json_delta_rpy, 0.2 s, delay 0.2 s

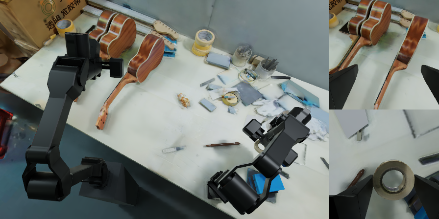R 171 -390 103, 13 -13 -98, -68 -74 1, 50. L 352 238 289, 77 2 -63, 2 -100 -1, 86. Camera -102 -23 828, 47 3 -88, 10 -99 2

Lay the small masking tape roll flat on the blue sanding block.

{"right": {"position": {"x": -32.5, "y": -5.5, "z": 1.2}, "rotation": {"roll": -0.1, "pitch": -0.1, "yaw": -8.3}, "grip": 0.50}}
